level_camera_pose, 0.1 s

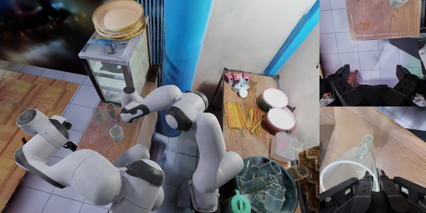R -237 1135 639, -18 98 0, 31 6 -95, 7. L -477 872 313, -2 100 2, 95 2 -30, 85. Camera 1207, 0 84 54, 100 0 0
R441784410482598500531506405007 L381718328498600502595502470085

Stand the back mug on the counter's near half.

R441784410482598500531506405024
